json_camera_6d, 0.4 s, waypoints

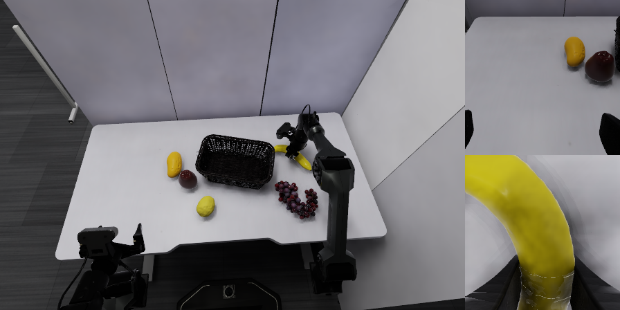R 260 -7 1089, -6 51 86, 66 -63 42, 33. L -312 208 698, -10 -44 89, 99 -4 9, 100. Camera 925, 0 -55 -84
{"right": {"position": [0.260, -0.007, 1.089], "rotation": [-0.752, -0.586, 0.301, 0.657, -0.628, 0.418], "gripper": 0.033}, "left": {"position": [-0.312, 0.208, 0.698], "rotation": [0.007, -0.898, -0.439, 0.995, -0.037, 0.093], "gripper": 0.100}}

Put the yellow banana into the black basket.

{"right": {"position": [0.271, -0.072, 1.021], "rotation": [-0.822, -0.544, 0.167, 0.568, -0.764, 0.307], "gripper": 0.000}, "left": {"position": [-0.312, 0.207, 0.698], "rotation": [0.007, -0.898, -0.440, 0.995, -0.037, 0.093], "gripper": 0.100}}
